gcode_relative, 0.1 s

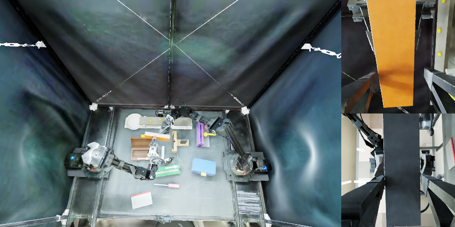R 148 54 202, -80 60 8, -9 2 -100, 46. L 113 85 201, 99 -13 -9, -9 2 -100, 62. Camera -218 -1 1239, 44 -1 -90, 2 -100 2

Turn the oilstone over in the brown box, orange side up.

T1 G91 G1 X-0.6 Y0.1 Z-0.2 A0.0 B0.0 C0.0 S0.0
T2 G91 G1 X-0.5 Y0.2 Z-0.2 A0.0 B0.0 C0.0 S62.4
